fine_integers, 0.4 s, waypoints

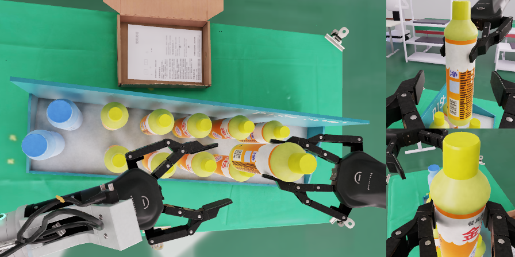R 427 -62 448, 26 90 -36, 96 -28 -1, 47. L 411 22 448, 22 -98 0, -98 -22 0, 76. Camera 464 180 889, 2 -26 -96, -3 -96 26
42672,-6157,44834,-17208,-12847,-11722,4715,41106,2183,44841,13706,-10937,13730,7626

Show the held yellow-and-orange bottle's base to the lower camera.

42809,-4618,45991,-16902,-12862,-11831,3158,41107,2186,44838,13710,-10935,13746,7564
